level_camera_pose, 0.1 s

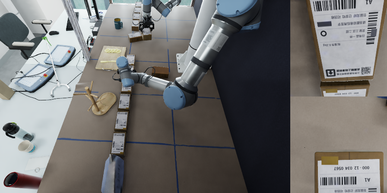R 25 857 1366, 0 100 0, -99 0 -13, 85. L -132 922 864, 2 88 48, -100 0 4, 87. Camera 1003, 1 82 57, 100 -1 0
R506714591500600500401500487085 L467730466502588548400500504087

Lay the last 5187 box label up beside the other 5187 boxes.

R505715590500600500401500487044 L467730466502588548400500504088
